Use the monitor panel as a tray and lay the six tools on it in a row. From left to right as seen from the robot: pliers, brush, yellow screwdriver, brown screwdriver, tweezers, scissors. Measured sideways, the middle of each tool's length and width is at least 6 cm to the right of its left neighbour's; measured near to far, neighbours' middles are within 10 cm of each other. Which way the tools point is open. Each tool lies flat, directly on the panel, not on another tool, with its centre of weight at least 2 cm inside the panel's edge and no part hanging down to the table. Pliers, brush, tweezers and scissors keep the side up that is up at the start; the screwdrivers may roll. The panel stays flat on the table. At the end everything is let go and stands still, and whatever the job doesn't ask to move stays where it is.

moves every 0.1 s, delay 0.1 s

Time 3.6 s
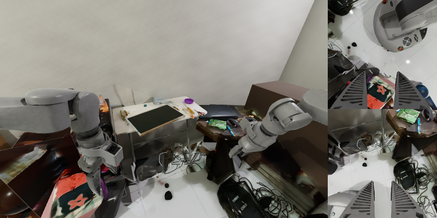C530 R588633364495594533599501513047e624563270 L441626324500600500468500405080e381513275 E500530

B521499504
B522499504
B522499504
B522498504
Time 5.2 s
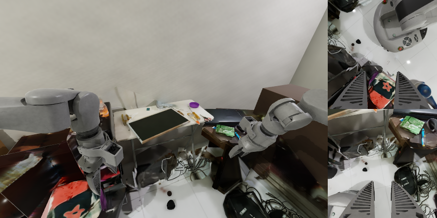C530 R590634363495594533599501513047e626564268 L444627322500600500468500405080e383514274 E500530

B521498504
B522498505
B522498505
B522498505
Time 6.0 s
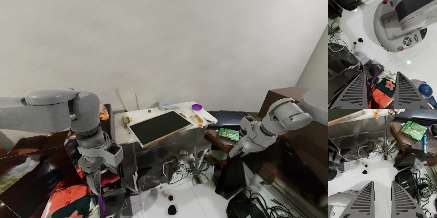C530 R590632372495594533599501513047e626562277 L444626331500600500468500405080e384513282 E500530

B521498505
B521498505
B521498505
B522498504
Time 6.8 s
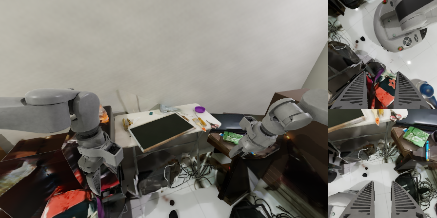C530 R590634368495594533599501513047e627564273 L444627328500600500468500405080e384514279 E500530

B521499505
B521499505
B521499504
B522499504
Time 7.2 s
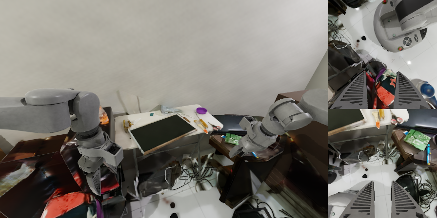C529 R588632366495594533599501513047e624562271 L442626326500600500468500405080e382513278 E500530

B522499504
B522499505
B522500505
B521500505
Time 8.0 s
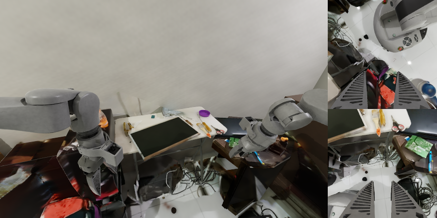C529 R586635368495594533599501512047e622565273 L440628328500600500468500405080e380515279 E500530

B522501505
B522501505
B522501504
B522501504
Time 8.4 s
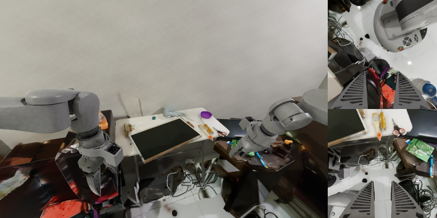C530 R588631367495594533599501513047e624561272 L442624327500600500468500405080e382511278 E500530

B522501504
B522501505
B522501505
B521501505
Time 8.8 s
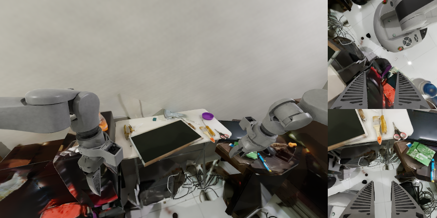C530 R592633367494594533599501513047e629563273 L446626326500600500469500405080e386513277 E500530

B521501504
B521501504
B521501504
B522501505
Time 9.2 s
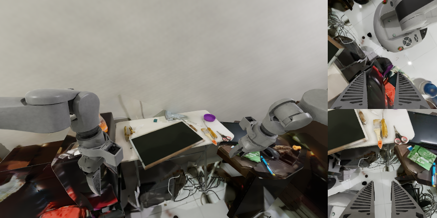C530 R594634368495594533599501513047e630564273 L448627328500600500468500405080e387514279 E500530

B522501505
B522501505
B522501504
B522501504
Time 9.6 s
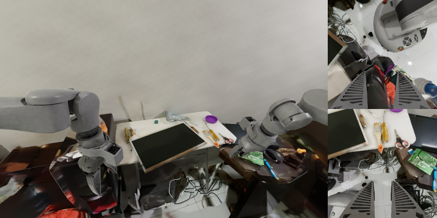C530 R590635366494594533599501514047e627565272 L444628325500600500469500405080e384515276 E500530

B522501504
B522501505
B522501505
B522501505
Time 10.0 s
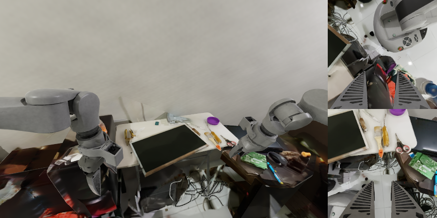C530 R589632365495594533599501512047e625562270 L443625326500600500468500405080e383513277 E500530

B521501504
B521501504
B521501504
B522500505
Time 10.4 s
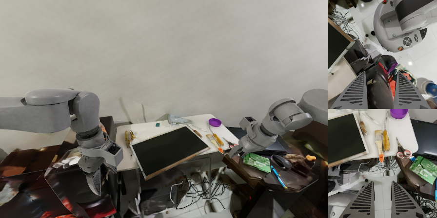C530 R588636366495594533599501512047e623566271 L441629327500600500468500405080e381516278 E500530

B522500505
B522500505
B522501504
B522501504
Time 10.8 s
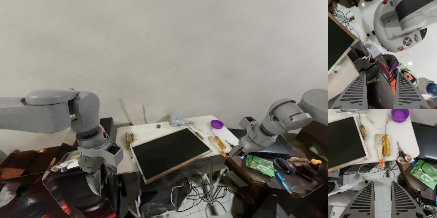C530 R592636365494594533599501514047e629566271 L446629324500600500469500405080e387516275 E500530

B522501504
B522501505
B522501505
B522501505
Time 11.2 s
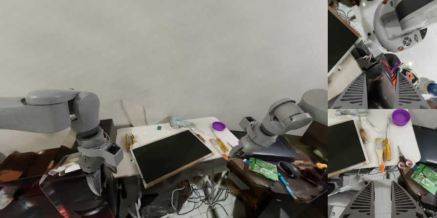C530 R591636365494594533599501513047e628566271 L446629324500600500469500405080e386516275 E500530

B517501503
B512501502
B507501501
hold
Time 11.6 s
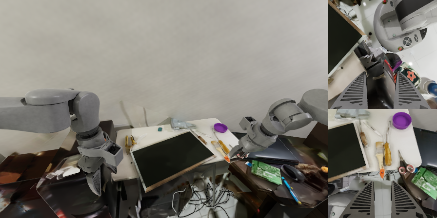C530 R591632363495594533599501512047e627563268 L445626324500600500468500405080e384513275 E500530

hold
hold
hold
R498504508498500500487
R497509515497499499487
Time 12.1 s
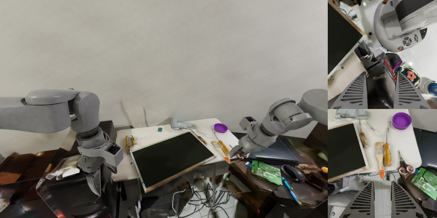C530 R591633363495594532599501512044e626563270 L445626323500600500468500405080e384513275 E500530

R493511527497498500494
R493514534496498500500e476503541
R493519529497499500500e481499531
R495513527
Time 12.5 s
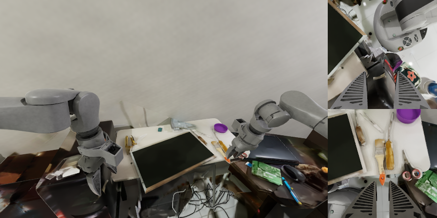C530 R590642371496597525599501514034e618567280 L445626324500600500468500405080e384513275 E500530

R497517513
R496519503
R499516499e504496498
R499512499e507491498
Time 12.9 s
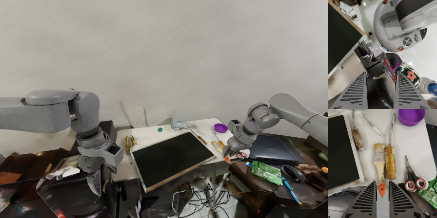C530 R588649375495597526599501515034e615569284 L445626324500600500468500405080e384513275 E500530

R504499506
R503496506
R501498503
R500498502
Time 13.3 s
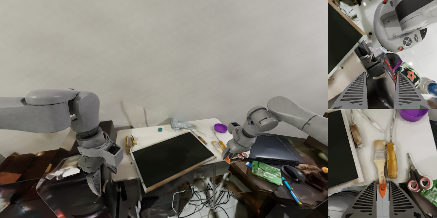C530 R589651375495596526599501514034e617567283 L445626324500600500468500405080e384513275 E500530

R500498502
hold
hold
hold
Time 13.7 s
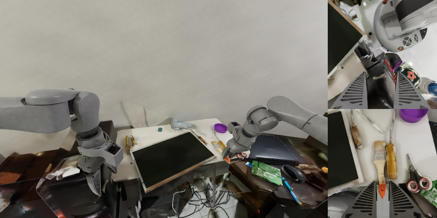C530 R589651376495596526599501514034e617567283 L445626324500600500468500405080e384513275 E500530

hold
R500500500500500500466
R500500500500500500465
R500500500500500500481
R500500500500500500482
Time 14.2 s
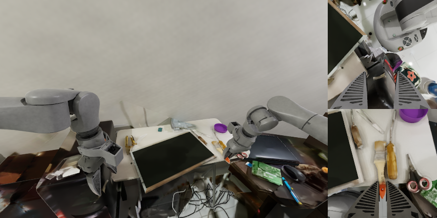C530 R589651376495596526599501514018e617566284 L445626324500600500468500405080e384513275 E500530

R500500500500500500482
R499490500
R498480499
R493474499
R490474499e507480505
R493484499e506483503
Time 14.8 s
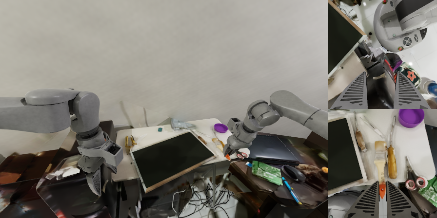C530 R587644375495597525599501514018e617564284 L445626324500600500468500405080e384513275 E500530

R501486507
R501496502
hold
hold
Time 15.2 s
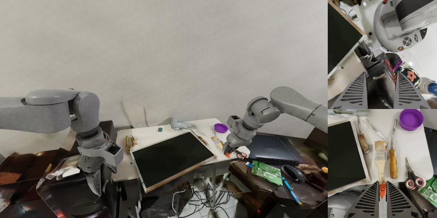C530 R586641375496596526599500514018e619561285 L445626324500600500468500405080e384513275 E500530

R487497499500498501490
R476495498499497500490
R459492497500495500490
R448489499501494501490e493491514
R438489497500493501490e490489519
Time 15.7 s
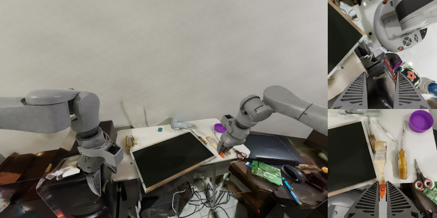C530 R575640373494597525598501519018e617560288 L445626324500600500468500405080e384513275 E500530

R435482503502493500490
R430486502502492500490
R430488501502492501490
R430488503502492501490
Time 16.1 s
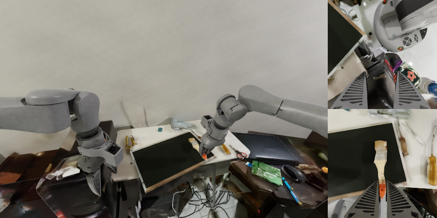C530 R550638371492597523596501528018e611555297 L445626324500600500468500405080e384513275 E500530

R430491500502492501490
R430493500501492500490
R430495498501492500490e460486528
R435496498501492500490
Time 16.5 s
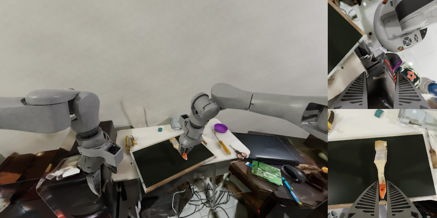C530 R523637370490597523592501538018e599551307 L445626324500600500468500405080e384513275 E500530

R440497497501493501490
R453504496500495501490
R464509496500496500490e474491511
R476514497e482488508
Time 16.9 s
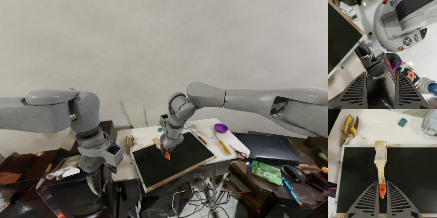C530 R502637368487597523589501546018e585549314 L445626324500600500468500405080e384513275 E500530

R482507503
R489507503
R495510501
R499512499e498488503
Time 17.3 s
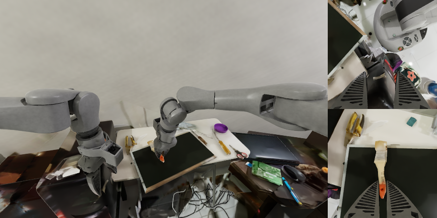C530 R496641368487596523588500547018e580546316 L445626324500600500468500405080e384513275 E500530

R500511499e499483504
R496498505
R496499502
R499502500
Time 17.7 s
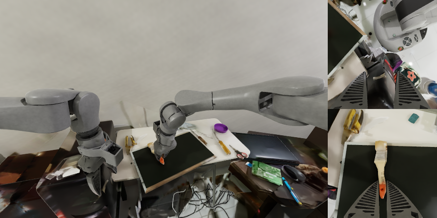C530 R496644368487596523588500547018e580543317 L445626324500600500468500405080e384513275 E500530

Re500493501
Re500493501
R498497501
R498498500
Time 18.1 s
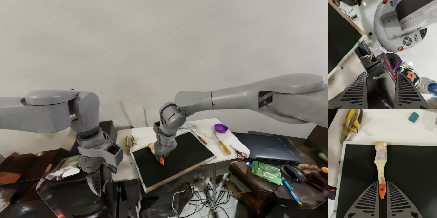C530 R497645368488596523588500547018e580542317 L445626324500600500468500405080e384513275 E500530

R498499499
hold
hold
hold
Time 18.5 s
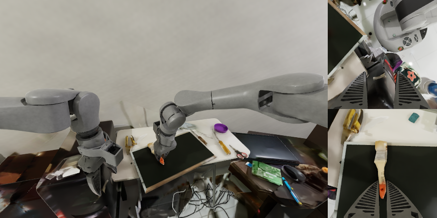C530 R496645368487596523588500547018e580541317 L445626324500600500468500405080e384513275 E500530

hold
hold
R500500500500501500514
R500500500500501500513
R501500501500500500512
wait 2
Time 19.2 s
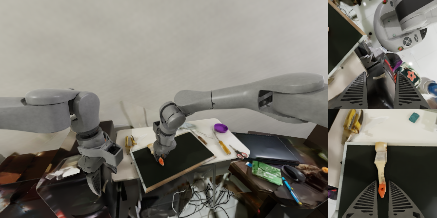C530 R496644368487596523588501547029e580541317 L445626324500600500468500405080e384513275 E500530

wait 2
R501489501
R502478501
R516470504500501500500
R531469508500502500500e523468496
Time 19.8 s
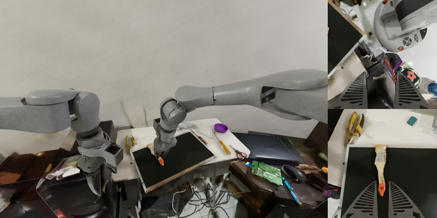C530 R497639368487596523588501547029e582538317 L445626324500600500468500405080e384513275 E500530

R549481514500505500500e532473491
R557491518501506500500
R563499518500507500500
R564502516500507500500
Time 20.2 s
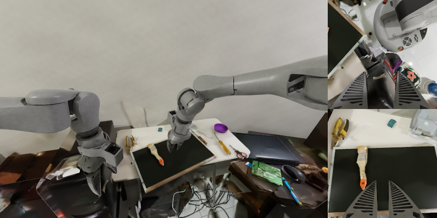C530 R516633374488596524591501541029e593531313 L445626324500600500468500405080e384513275 E500530

R565503517500507500500
R564503516500506500500
R564502517500507499500
R564503516500507499500
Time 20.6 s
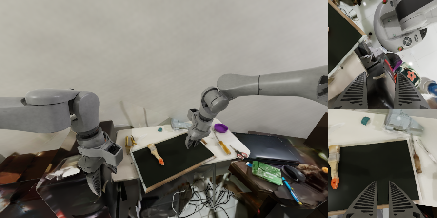C530 R540634381490596525594501533029e605531307 L445626324500600500468500405080e384513275 E500530

R564503516500507500500
R565503515499507500500e515511487
R565503516499507500500e511513489
R564509511498507500500
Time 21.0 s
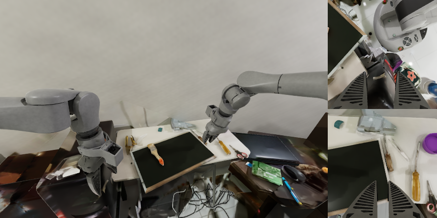C530 R565633389492596526597501524029e611533302 L445626324500600500468500405080e384513275 E500530

R557509508499506500500
R549505509499505500500
R539505507499504500500
R531505505499504499500
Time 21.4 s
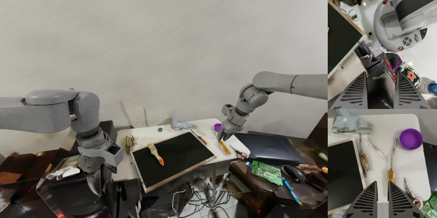C530 R586635394494596526599502517029e613535300 L445626324500600500468500405080e384513275 E500530

R516505501
R505505498
R501504497
R501504496
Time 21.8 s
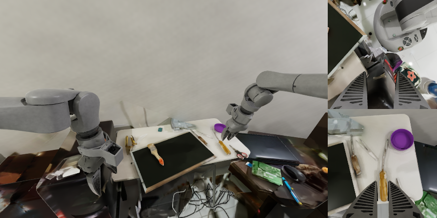C530 R592635396495596526599501514029e613535300 L445626324500600500468500405080e384513275 E500530

R501504496
R501504497
R501503497
R501502498
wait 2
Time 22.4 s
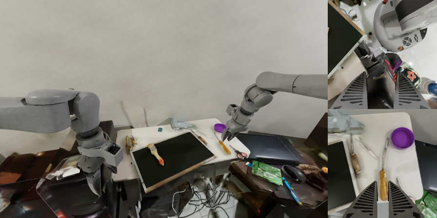C530 R592636395495597526599501514029e613535300 L445626324500600500468500405080e384513275 E500530

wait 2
R500507504500499500513
R500513508500498500513
R498520506501499501507
R498524504
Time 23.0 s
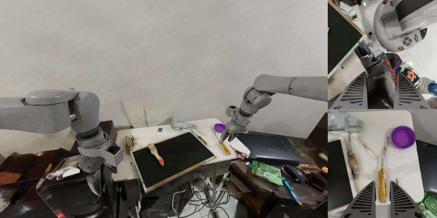C530 R592639396495597525599501516040e611537301 L445626324500600500468500405080e384513275 E500530

R499523501
R499519501
R498513501
R498510501
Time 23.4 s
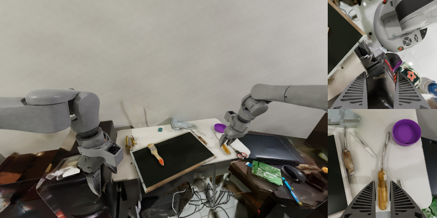C530 R592647396495596526599501516041e611541301 L445626324500600500468500405080e384513275 E500530

R499505502
R499501502
R499499503
R499499503
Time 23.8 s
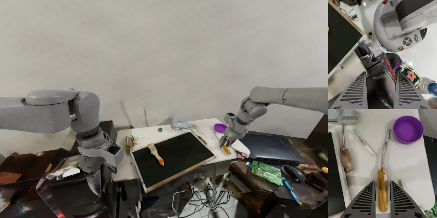C530 R592649396495597526599501516041e611542301 L445626324500600500468500405080e384513275 E500530

R499499502
R498499502
R499499501
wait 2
R499500501500500500460
R499500501500500500460
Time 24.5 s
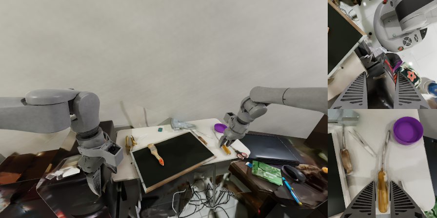C530 R592649397495596526599501516031e610542301 L445626324500600500468500405080e384513275 E500530

R499500500500500500478
R500500500500500500478
R500500500500500500478
R499490499
R499479499
R492472498
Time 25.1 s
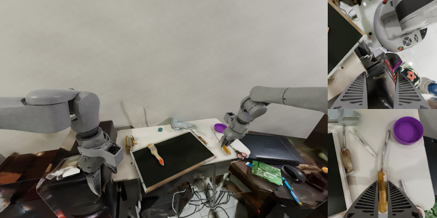C530 R592648396495597526599501516022e611541301 L445626324500600500468500405080e384513275 E500530

R485471497
R472477491500498500490
R464481488500496500490
R452487483500494501490
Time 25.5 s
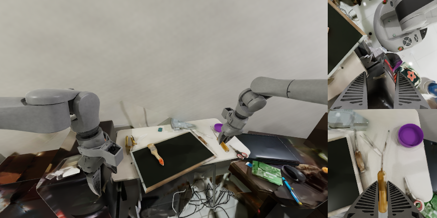C530 R584640393495597525599501517022e613537300 L445626324500600500468500405080e384513275 E500530

R444490480501493500490
R438493479501492500490
R436493478501492501490e494507505
R434493478501492501490e491508508
